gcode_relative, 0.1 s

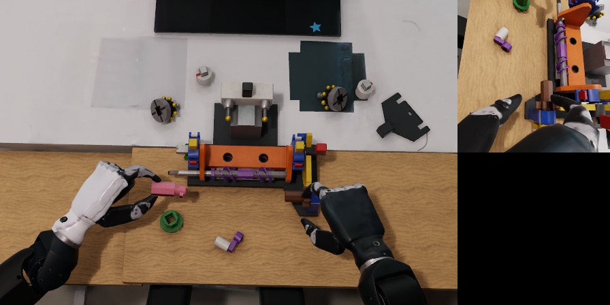R 405 -108 104, 22 59 -78, 94 8 32, 34, tips 10 91 163, 11 147 178, -5 101 117, -19 108 113, -38 117 111. L 417 143 101, 21 -89 -39, 75 -11 65, 22, tips 10 104 158, 11 153 161, 26 112 111, 34 109 111, 57 108 108. Camera 119 -9 1117, 35 3 -94, 10 -100 0

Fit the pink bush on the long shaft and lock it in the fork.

T1 G91 G1 X4.9 Y-19.4 Z-6.9 A-0.9 B0.1 C-0.6 S40.2
T2 G91 G1 X5.5 Y19.2 Z-10.3 A-2.4 B5.0 C-0.4 S3.9
